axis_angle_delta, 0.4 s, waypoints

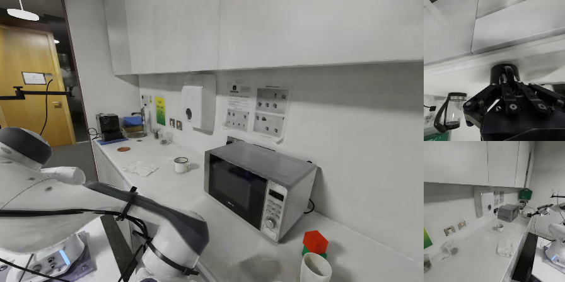R 357 -697 55, 68 -18 -71, 28 96 2, 13. Camera 97 -789 571, 64 71 -31, 75 -66 3

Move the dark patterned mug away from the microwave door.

position: 0.2 -1.4 -0.4; rotation: -0.89 -0.42 -0.20 1.0; gripper: 0.1
